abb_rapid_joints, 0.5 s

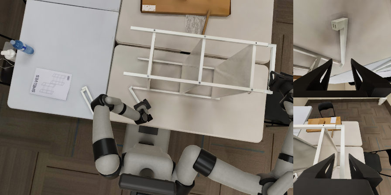R joints -27 105 -7 -100 95 41 -16, 488 -513 542, 75 3 -66, 3 -100 -1, 40. L joints -60 16 -123 -98 -18 55 -37, 276 93 76, 25 23 -94, -65 76 1, 52. Camera 227 38 1309, 8 2 -100, 15 -99 0
T_ROB_R: MoveAbsJ [-27.1,105.1,-7.1,-99.7,94.6,41.3,-16.1], vmax, fine, tool0;
T_ROB_R: g_MoveTo 39.8;
T_ROB_L: MoveAbsJ [-60.5,15.6,-122.7,-98.0,-18.1,54.6,-37.1], vmax, fine, tool0;
T_ROB_L: g_MoveTo 51.7;

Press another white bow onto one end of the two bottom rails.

T_ROB_R: g_MoveTo 40.1;
T_ROB_L: MoveAbsJ [-59.0,17.0,-121.4,-97.2,-20.4,53.9,-37.9], vmax, fine, tool0;
T_ROB_L: g_MoveTo 52.1;
